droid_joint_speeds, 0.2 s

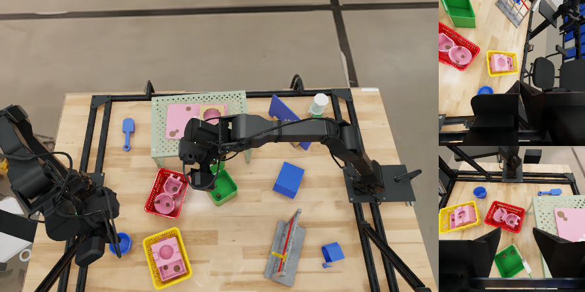R joints -2 124 120 -50 -3 -3, 20 96 202, -1 60 -80, 100 2 0, 55. L joints -51 61 65 -59 -10 -67, -189 267 247, -33 -50 -80, -86 -20 47, 0. Camera -308 7 1020, 43 0 -90, -2 -100 -2

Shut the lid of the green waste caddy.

[-0.07, -0.11, -0.10, -0.09, -0.04, -0.06, 0.45, 0.00, 0.00, 0.00, 0.00, 0.00, 0.00, 1.00]
